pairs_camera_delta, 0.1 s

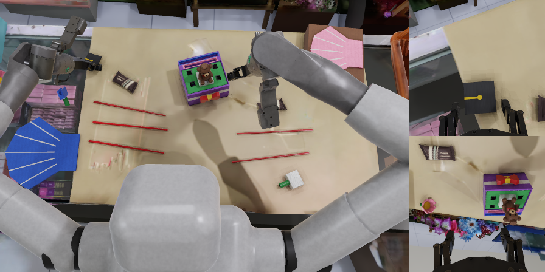R 110 -159 892, -6 -6 100, -97 25 -5, 71. L -374 -235 1146, 17 -19 97, 95 31 -10, 66. Camera 1040, -1 -31 -95

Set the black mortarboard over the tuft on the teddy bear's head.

R: position x=+0 y=+0 z=+0 grip=+1 | L: position x=+0 y=+1 z=+3 rotation rx=-0.4 ry=+0.3 rz=-0.6 grip=-17
